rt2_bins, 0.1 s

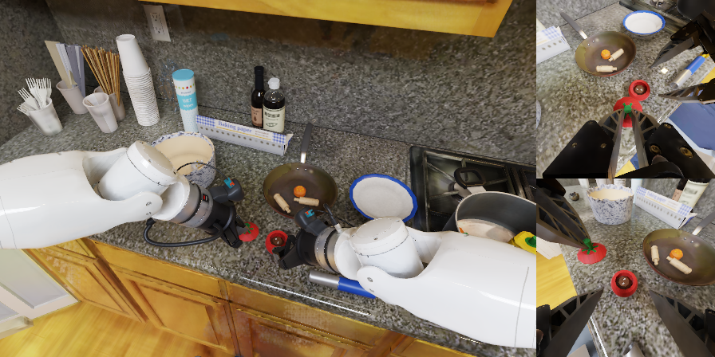R 466 19 75, 46 52 -72, 74 -67 -1, 69. L 458 122 101, 38 -41 -83, -74 -68 0, 9. Camera 87 -15 668, 68 15 -72, 21 -98 0

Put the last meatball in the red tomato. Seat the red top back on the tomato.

0 128 125 126 131 127 128 27 128 126 127 128 128 128 255
